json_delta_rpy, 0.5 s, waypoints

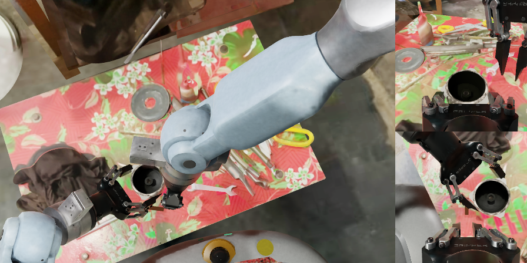R 254 76 65, -17 20 -96, 93 -30 -23, 22. L 314 111 16, 32 -70 -64, -91 -42 0, 76. Camera 124 42 1073, 25 -5 -97, -20 -98 0

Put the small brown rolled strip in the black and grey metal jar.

{"right": {"position": {"x": 0.4, "y": 8.1, "z": -4.5}, "grip": 0.20}, "left": {"position": {"x": 7.3, "y": 8.9, "z": 22.0}, "grip": 0.34}}
